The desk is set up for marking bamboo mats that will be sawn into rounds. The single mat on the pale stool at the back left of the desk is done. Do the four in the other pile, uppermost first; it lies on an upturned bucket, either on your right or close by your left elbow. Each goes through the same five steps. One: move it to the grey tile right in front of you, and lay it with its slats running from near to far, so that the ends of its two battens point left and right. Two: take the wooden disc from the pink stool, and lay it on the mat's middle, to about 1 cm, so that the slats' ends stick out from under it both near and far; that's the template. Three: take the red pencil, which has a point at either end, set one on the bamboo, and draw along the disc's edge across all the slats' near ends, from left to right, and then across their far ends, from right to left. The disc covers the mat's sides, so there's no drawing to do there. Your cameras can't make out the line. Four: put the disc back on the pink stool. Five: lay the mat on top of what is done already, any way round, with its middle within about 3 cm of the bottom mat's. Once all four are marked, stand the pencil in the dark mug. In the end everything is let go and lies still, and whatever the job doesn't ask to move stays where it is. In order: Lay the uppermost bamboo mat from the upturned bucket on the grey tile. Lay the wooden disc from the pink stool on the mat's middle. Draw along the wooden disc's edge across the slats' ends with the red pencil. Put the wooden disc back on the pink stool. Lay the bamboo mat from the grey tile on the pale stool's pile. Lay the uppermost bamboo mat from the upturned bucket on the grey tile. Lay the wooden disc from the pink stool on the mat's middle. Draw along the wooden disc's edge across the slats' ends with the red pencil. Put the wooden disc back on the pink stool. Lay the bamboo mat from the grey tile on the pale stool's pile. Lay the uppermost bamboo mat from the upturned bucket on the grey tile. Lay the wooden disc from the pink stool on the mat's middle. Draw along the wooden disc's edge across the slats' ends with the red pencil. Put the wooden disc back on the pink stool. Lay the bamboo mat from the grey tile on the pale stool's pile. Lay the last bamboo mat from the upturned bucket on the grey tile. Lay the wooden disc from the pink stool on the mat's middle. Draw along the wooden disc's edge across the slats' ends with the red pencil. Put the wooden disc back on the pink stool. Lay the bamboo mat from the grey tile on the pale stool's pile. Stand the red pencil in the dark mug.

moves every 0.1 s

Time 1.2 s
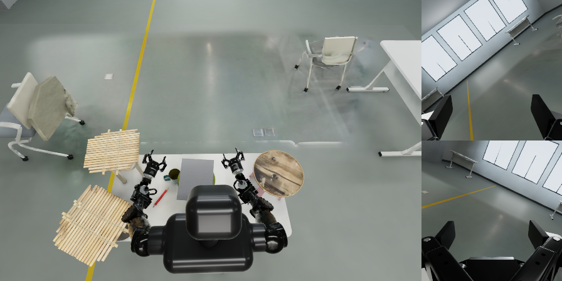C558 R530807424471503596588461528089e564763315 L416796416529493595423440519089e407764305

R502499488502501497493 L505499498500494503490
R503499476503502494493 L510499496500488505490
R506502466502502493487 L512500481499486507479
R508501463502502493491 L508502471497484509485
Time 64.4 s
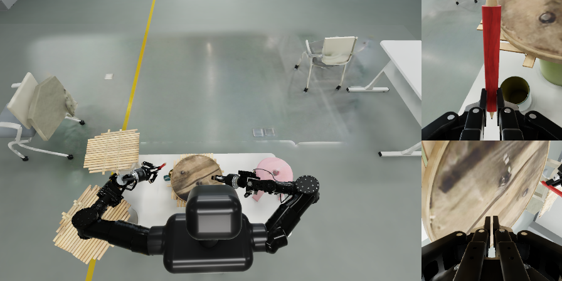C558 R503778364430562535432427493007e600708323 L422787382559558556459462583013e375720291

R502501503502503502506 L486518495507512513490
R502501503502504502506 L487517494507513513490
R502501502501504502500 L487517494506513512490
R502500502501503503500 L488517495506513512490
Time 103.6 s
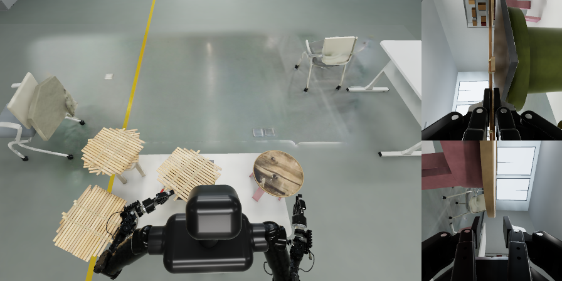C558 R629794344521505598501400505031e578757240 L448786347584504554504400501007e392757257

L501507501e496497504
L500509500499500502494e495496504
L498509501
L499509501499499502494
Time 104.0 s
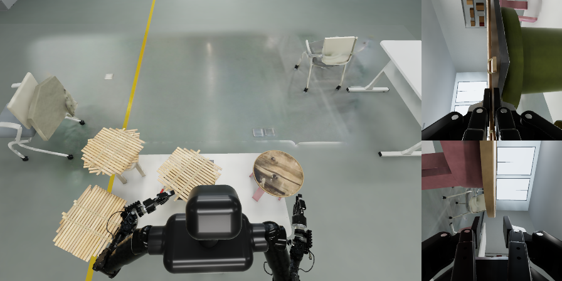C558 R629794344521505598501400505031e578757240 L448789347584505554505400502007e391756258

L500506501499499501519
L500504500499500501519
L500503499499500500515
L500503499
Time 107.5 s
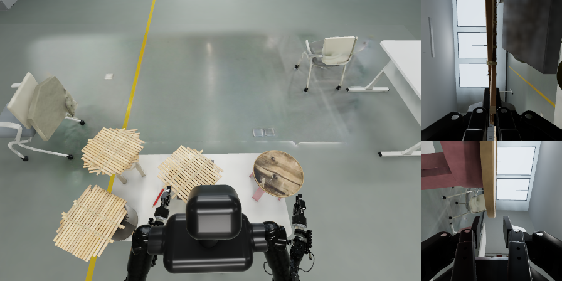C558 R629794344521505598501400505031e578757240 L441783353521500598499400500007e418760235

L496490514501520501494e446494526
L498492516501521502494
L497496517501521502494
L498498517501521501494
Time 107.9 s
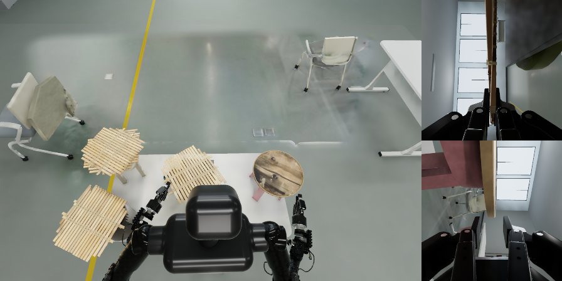C558 R629794344521505598501400505031e578757240 L441781359549500587499400501007e400758246

L499497519502520501494
L500496520502519501494
L503496521502519501494
L504495522501519501494
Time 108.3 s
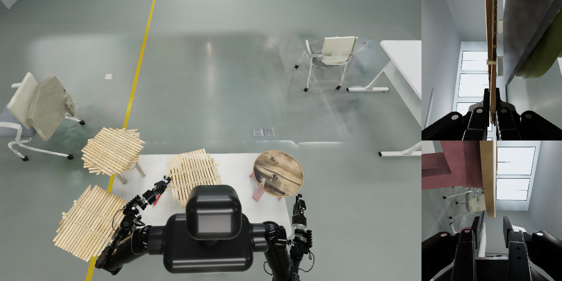C558 R629794344521505598501400505031e578757240 L442782365572501570500400501007e392758263

L505496522501519501494
L505497523501519502494
L503508517499511505494
L500516512497503508494
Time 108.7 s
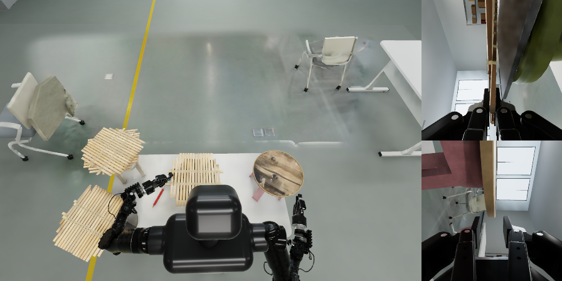C558 R629794344521505598501400505031e578757240 L444784371584504554504400502007e390758279

L500520503496501507494
L499517501496500505493
L499511500498500503521e496494504
L500506499499500502521e495494503
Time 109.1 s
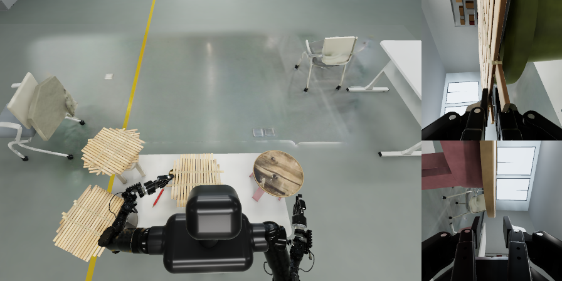C558 R629794344521505598501400505031e578757240 L445790371584513553511401507018e389758280

L498500501500500501517
hold
hold
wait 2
L491500500
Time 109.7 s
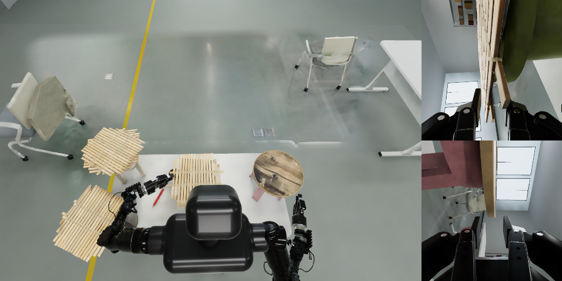C558 R629794344521505598501400505031e578757240 L444790371584513553512401507028e388757281

L483500500
L479499501499499501500
L482497501499499502500
L484496501
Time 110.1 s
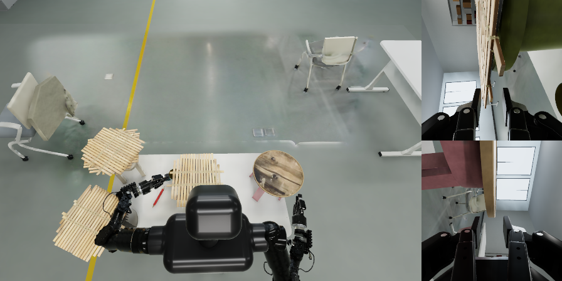C558 R629794344521505598501400505031e578757240 L438790371584515553513401508028e387755281

L487497501500500502500e492488504
L490498501e492488504
L490496502500500502500
L491497502
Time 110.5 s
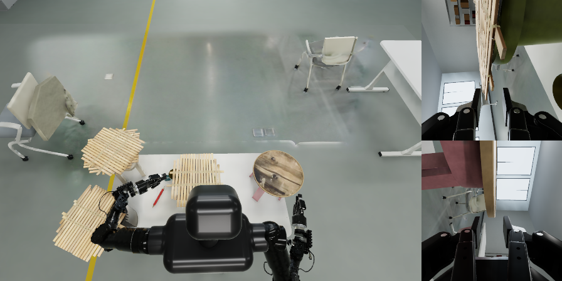C558 R629794344521505598501400505031e578757240 L434789371583516553514401508028e384751282

L492498501499500501500
L493498500
L495499500499500501500
L497499500
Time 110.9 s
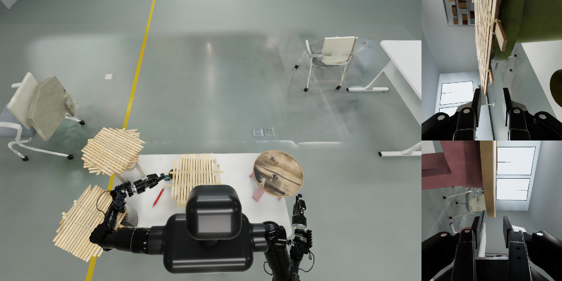C558 R629794344521505598501400505031e578757240 L431788371583518552515402509028e383749282

hold
hold
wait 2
R498500502503500500500
R496500504506501499500
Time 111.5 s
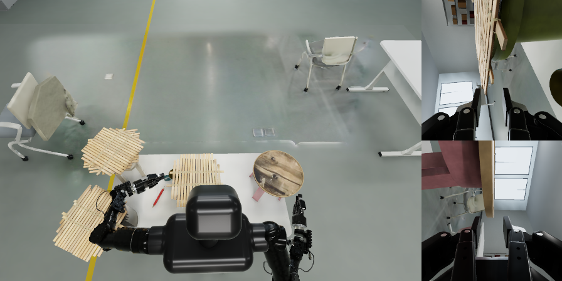C558 R628794344521502598500400502031e578758241 L431788371583518552516402510028e383749282

R493501510504501499500
R492501513
R491499515
R491500514
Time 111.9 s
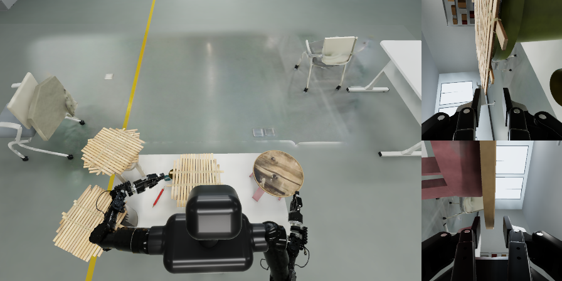C558 R626794348522500598500400500031e576760244 L431788371583518552516402510028e383749282

R495500508500500501468
R498500503500500501468
R500500500500500500480
R500499500500500500490
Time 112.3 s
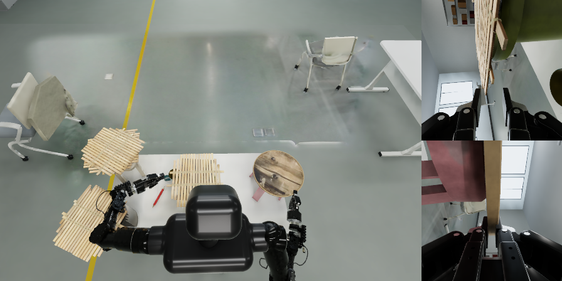C558 R624795350522500598500400500011e576761244 L431788371583518552516402510028e383749282

R500499500500500500490
R500499500500500500490
R500490500
R500482500
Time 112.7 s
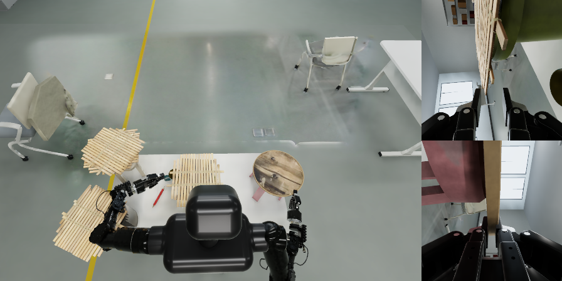C558 R624793350522501598501400501011e576760243 L431788371583518552516402510028e383749282

R500477499
R501477499
R501485500
R500493500
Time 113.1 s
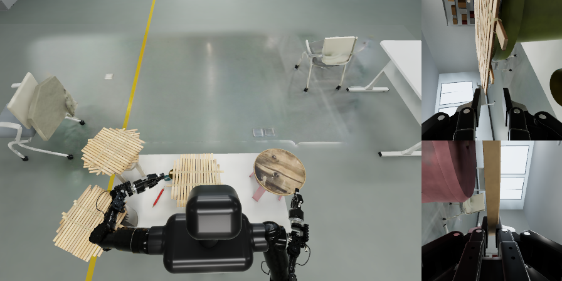C558 R624786350522501598501400501011e576758240 L431788371583518552516402510028e383749282

R500498500
R501498500
R501498500
R500497501
R500497501
R500498500
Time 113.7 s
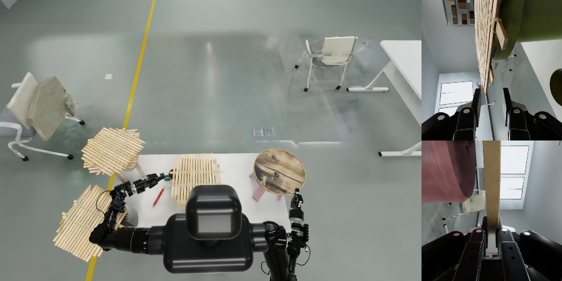C558 R624786350522501598501400501011e576758240 L431788371583518552516402510028e383749282

hold
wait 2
R489499503501497500490 L495504499500501506500
R477498506502493501490 L490508498501502511500
R467498509502490502490 L487511499501503514508
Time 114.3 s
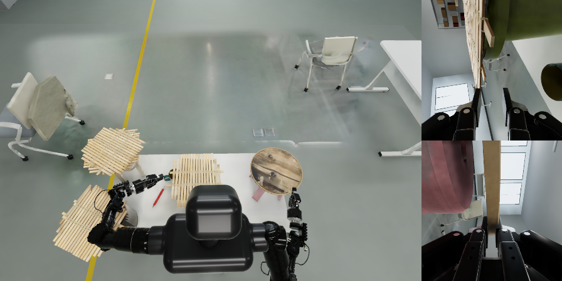C558 R618785352516499599501400499011e576758240 L428791370582527550526404509029e382747282

R465498509502490501490 L489512499501504514508
R464498509501490501490 L491513498501505514509
R464498509501490501490 L492515498501505514505e495487508
R463499509500490501490 L493516499501505514507e495487509
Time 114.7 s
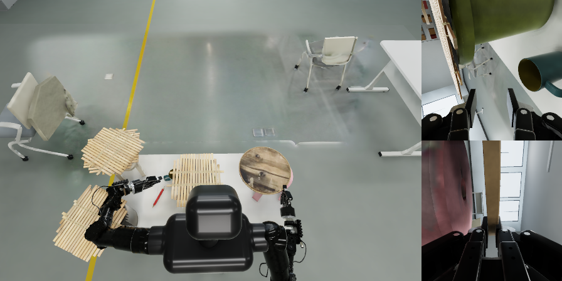C558 R606784355504497600502400497011e575758240 L426797369579541546542410507039e380744284

R463498509500490501490 L493514500502506514505
R463498508500490501490 L495515500502506514507
R463499508500490501490 L496517499501506513505
R463499509500489500490e507499503 L497517499501506513507
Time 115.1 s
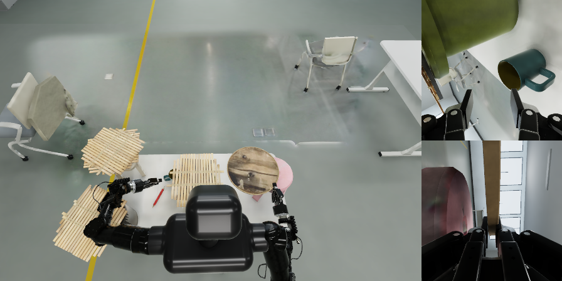C558 R589784358488497599504400498011e576758240 L423805368572558539562422502048e380741287

R463498509501489500490e508500504 L496518500501506513505
R464497509501489500490 L498518499501507513500
R464496509500489500490 L498518500501507513500e500494510
R462497509500489500490 L498518500501507512500e500494511
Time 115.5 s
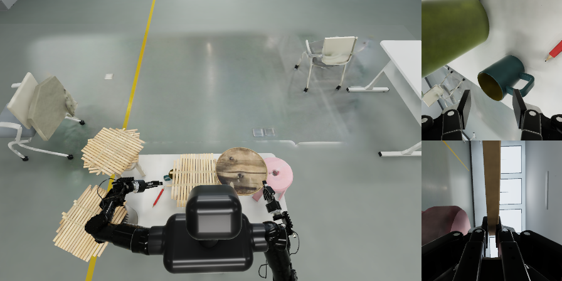C558 R575783361473497596504400498011e578759242 L422814366563571532575435495051e380740290

R462498509500489500490 L496516502502507513500
R462498509500489500490 L496517501502506513500
R463497508501489500490 L499518499501507512500
R463498508501489500490 L499519499501507512500
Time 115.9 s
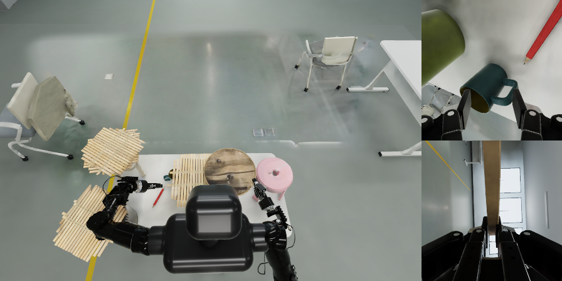C558 R560783364459497591504400499011e580761246 L419822365551581528586450487051e381740293

R463499508500490500490 L499518500501507512500
R463499508500490500490 L499518499501508512500
R462497507501489501490 L499519500501508513500
R462498507501489501490 L499519500501507513500e505501512
